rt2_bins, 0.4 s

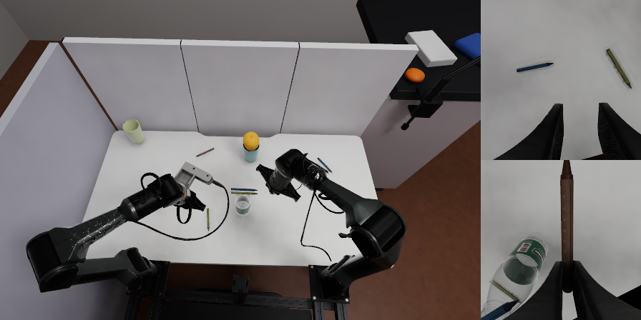R 259 -111 194, 9 8 -99, -62 -78 -12, 7. L 208 181 232, 33 4 -94, -40 -90 -17, 26. Camera -115 -3 1005, 52 1 -86, 3 -100 1

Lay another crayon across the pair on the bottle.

0 122 146 143 137 119 157 255 127 125 93 114 150 180 187
